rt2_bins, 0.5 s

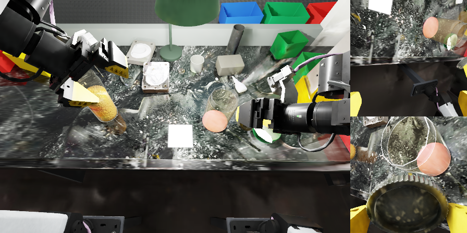R 264 -189 191, 43 50 -75, 14 -86 -49, 73. L 286 144 283, 9 -55 -83, 26 -79 55, 94. Camera 56 -4 559, 49 1 -87, 1 -100 -1

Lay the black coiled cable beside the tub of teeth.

0 131 169 145 167 94 136 169 133 93 123 88 161 132 0
